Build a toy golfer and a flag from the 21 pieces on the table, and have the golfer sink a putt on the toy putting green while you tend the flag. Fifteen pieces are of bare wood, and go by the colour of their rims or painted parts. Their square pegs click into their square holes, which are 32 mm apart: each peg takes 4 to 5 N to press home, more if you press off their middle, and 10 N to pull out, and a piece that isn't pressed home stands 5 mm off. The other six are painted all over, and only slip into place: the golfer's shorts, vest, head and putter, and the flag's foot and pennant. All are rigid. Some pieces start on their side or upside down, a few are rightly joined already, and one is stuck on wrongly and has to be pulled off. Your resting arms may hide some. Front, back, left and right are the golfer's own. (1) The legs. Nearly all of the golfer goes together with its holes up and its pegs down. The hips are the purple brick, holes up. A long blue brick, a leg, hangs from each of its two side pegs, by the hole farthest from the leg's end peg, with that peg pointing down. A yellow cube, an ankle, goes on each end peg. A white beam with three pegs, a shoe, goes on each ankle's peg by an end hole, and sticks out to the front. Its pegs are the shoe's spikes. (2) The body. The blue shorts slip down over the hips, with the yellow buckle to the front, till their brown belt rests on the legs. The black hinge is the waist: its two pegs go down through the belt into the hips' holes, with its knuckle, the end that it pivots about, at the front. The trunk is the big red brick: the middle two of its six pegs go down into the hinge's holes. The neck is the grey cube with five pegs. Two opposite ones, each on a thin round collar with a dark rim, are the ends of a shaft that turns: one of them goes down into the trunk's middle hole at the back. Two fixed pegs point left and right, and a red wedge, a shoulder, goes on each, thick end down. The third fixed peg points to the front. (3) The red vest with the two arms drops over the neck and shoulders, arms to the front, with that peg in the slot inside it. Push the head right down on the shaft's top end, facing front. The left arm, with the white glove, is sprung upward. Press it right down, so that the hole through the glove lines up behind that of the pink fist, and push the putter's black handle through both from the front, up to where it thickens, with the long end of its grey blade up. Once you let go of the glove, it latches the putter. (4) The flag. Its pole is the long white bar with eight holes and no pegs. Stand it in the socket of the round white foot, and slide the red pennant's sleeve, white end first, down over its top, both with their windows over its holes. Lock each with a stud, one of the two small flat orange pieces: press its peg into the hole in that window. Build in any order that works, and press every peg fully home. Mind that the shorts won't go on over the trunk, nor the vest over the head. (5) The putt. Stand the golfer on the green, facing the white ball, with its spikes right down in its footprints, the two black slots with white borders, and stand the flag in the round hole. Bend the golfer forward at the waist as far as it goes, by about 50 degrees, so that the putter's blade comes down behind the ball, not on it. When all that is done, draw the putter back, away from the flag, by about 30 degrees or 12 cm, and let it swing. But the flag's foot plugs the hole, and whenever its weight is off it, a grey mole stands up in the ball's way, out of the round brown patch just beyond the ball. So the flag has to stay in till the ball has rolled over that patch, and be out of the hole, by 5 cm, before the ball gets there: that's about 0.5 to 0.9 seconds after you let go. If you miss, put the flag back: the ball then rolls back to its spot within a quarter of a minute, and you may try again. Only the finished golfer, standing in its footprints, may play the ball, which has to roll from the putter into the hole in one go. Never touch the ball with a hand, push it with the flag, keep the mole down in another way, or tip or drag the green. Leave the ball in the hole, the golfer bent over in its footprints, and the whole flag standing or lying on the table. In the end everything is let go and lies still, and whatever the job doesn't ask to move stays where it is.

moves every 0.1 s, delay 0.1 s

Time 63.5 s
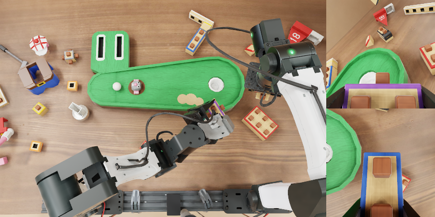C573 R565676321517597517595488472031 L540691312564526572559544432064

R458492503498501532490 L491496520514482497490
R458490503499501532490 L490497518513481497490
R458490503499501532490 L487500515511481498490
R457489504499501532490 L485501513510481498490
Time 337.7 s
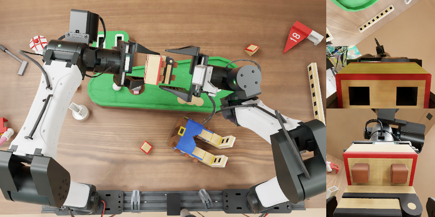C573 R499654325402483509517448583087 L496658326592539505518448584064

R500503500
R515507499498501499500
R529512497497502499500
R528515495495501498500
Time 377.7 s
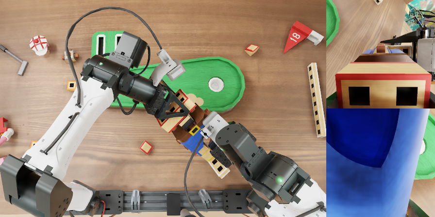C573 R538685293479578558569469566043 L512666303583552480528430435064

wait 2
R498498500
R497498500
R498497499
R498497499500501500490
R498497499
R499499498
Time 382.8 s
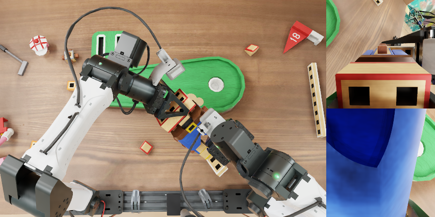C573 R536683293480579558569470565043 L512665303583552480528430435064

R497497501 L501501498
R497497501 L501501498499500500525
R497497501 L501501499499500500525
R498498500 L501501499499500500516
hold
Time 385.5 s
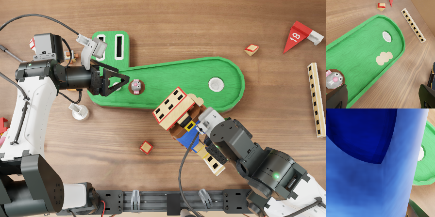C573 R532681297477576561571471564043 L470676330583548529555439443072

R484495527505507503490 L476527511495490496500
R484493527506507504490 L477527511495490496500
R479490532507507506490 L475529513497489496500
R475488537508508508490 L469533515496487496500
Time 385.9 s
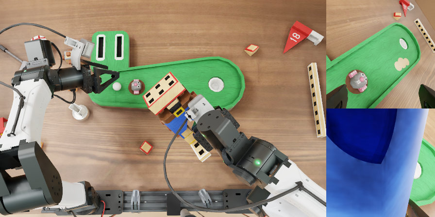C573 R524680306477571567576471558043 L462683336580545540560441446072

R482491528506507506490 L476529509494490496500
R483492528506507505490 L477528509494490495500
R480490532507508506490 L475529511496489496500
R475488537509509508490 L471533513495487495500
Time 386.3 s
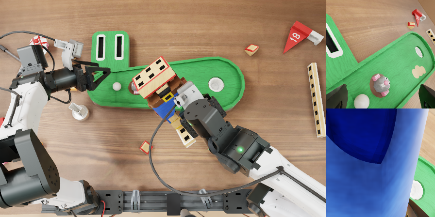C573 R516679315476565572581473552043 L453689342575543550565442451072

R483490529507507506490 L477530507493490495500
R483491528506507506490 L478530506493490495500
R479490531507507506490 L475530509496489496500
R474488537509508508490 L471533511496487496500
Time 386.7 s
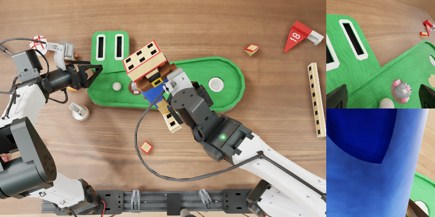C573 R508677324475558578585475546043 L445695347571540559569442456072

R482491529507508506490 L477531505493489495500
R483491528507508506490 L487524500491493496500
R479490531508508507490 L493517497492496497500
R474487536509508508490 L495514497494497498500
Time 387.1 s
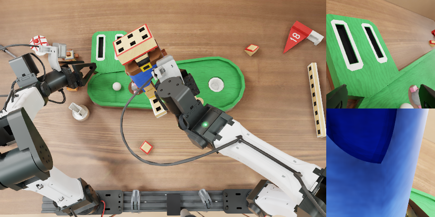C573 R501675333476550583590478539043 L441699349568539563570440462072

R481490528507507506490 L495513497495497499500
R482491527507507506490 L495513498495497499500
R480490530508508507490 L495513497495497499500
R475488536509508508490 L495513497495498499500
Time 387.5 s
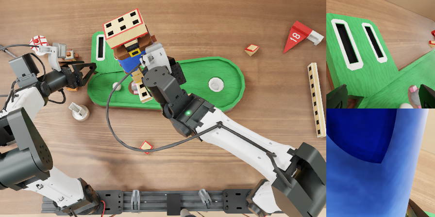C573 R494673341478544587592481533043 L441699349568539562570439462072

R482491528507507506490 L495513497495498499500
R482492528506507507490 L495513498496498499500
R480492531507508508490 L495512498496498499500
R475490536509509509490 L495512498496498499500
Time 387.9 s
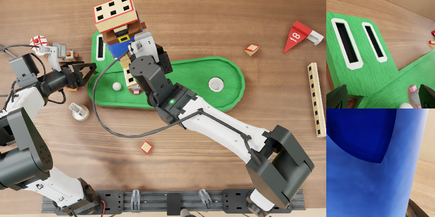C573 R486672351480536591595486527043 L441699349568539562570439463072

R483494527507507507490 L495512498496498499500
R483499527507507506490 L495512498496498499500
R480500530507508507490 L495511498496498499500
R475500535509508508490 L495512498496498499500
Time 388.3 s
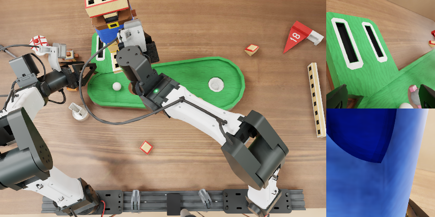C573 R478671361483528594597491521043 L441700349568539562570439463072

R484502525506507506490 L496510498497498500500
R484505524506507506490 L497508498497498500500
R481505528507508507490 L497508498497498500500
R478505531508508508490 L497508498497498500500
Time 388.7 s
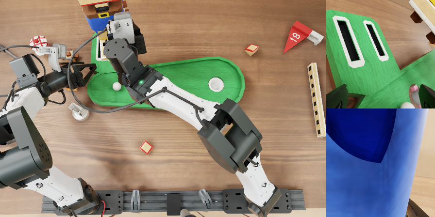C573 R469673371487519597599498513043 L441700349568540562570438463072

R480512529507507507490 L497507498497499499500
R482516528507507506490 L497507498497499499500
R490511518505506504490 L497507498
R496514511503504502490 L498506499
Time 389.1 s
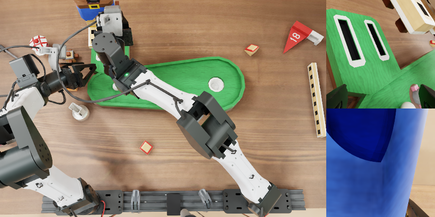C573 R461678380492512599600503508043 L441701349567540562570438464072

R498514508502503502490 L498505499
R498514506501502501490 L498505499
R500517504 L498504499
R501518502500502499490 L498504499
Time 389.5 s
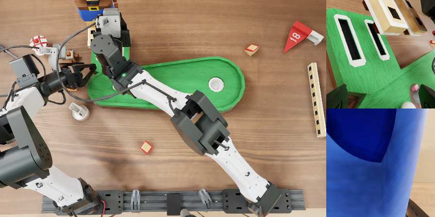C573 R461683381493512599600503507043 L441701349567540562570438464072

R502516502 L498504499
R502513501 L498504499
R502513501 L498504499
R502514501499501499490 L498503499
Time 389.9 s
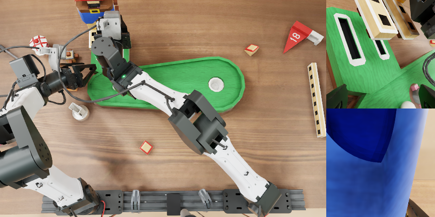C573 R461685382494511599600503506043 L441701349568540562570438464072

R502518501 L499503499
R502520500 L498503499
R502522500 L498503499
R502519500 L498503500
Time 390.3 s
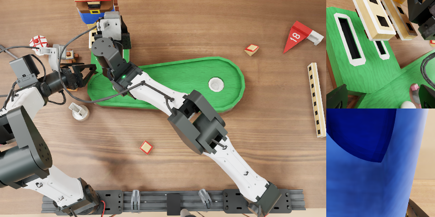C573 R460686382494512599600503506043 L441701349568540562570438465072

R502517500 L499503499
R503515500 L499503499
R502515500 L498503499
R502515500 L499503499
R503514500 L499503499
R503514500 L499503499
R502514500 L499503499
R502514500 L499503499
R502514500 L499503499
R503514500 L499503499
R502514500 L499503499
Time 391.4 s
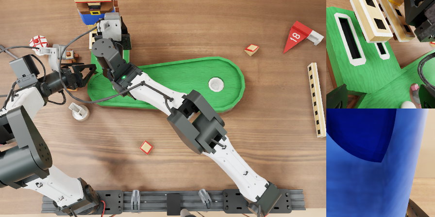C573 R460687382494512599600503506043 L441701349567540562570437465072

R503513500 L499502500
R503512500
R503511499
R503511500
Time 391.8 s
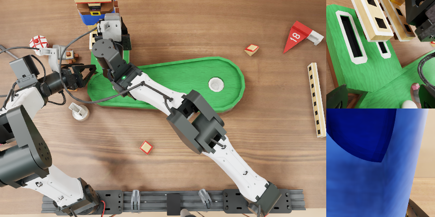C573 R460688382494512599600503506043 L440702349567541562570437466072

R503511500
R503511500
R503511499
R503511500
R503512500
R502511499
R502511499
R502510500
R502511500
R504515499498500497490
R505518499498501496490
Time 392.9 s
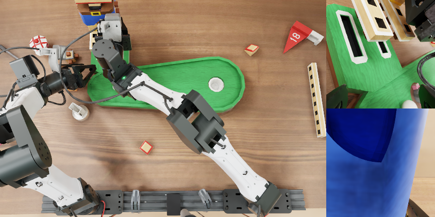C573 R461688382494512599600503506043 L440702349567541562570437466072

R505520498497501496490
R505516499498501496490
R502508500499500498490
R500500501500500500490
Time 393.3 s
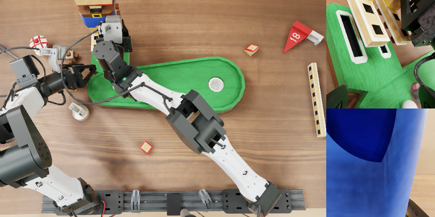C573 R461691381495513599600502505043 L440702349567541562570437466072

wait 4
R500504501
R501508501499501499490
R501510500
R501507500
R501506500
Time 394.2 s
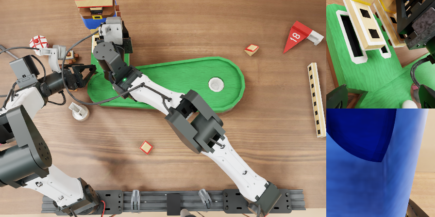C573 R461693381495514599600501505043 L440702349567541562570437466072

R501506500499501500490
R501509500
R501510500499502500490
R501508500
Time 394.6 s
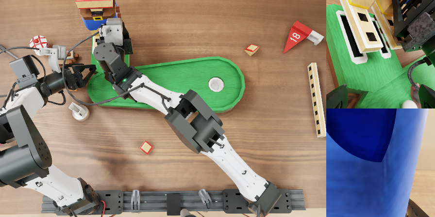C573 R461695381495515599600501505043 L440702349567541562570437466072

R501504500
hold
R500496500
R500496500
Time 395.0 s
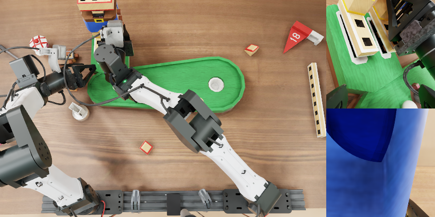C573 R462697381496516599600500504043 L440702349567541562570437466072

R500496500
R500496500
R499496500
R499496500
R499496500
R499496500
R500496500
R499496500
R500496501
R499496501
R499496500
R500496500
R500497500
R500497500
R500497500
R500497500
R500497500
R500497500
R500497500
R499497500
R499499500501499502490
R499500499502499503490
R499504499
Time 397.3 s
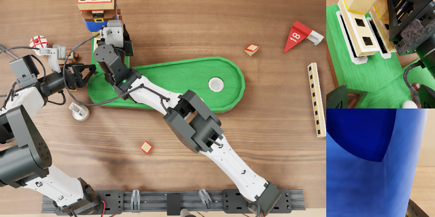C573 R461696381497514599600502503043 L440702349567541562570437466072

R500510499
R500514499
R500514498
R500515498498499498490
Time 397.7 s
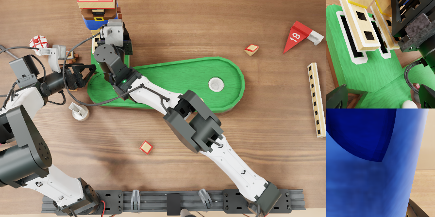C573 R461695382496512599600504503043 L440702349567541562570437466072

R500514498498499498490
R500514499
R501513499
R501513499
R500513499
R501513499
R501513499
R500513499
R500513499
R501513499
R500513499
R501513499
R501513499
R501513499
R500513499
R500513499
R501513499
R501512499
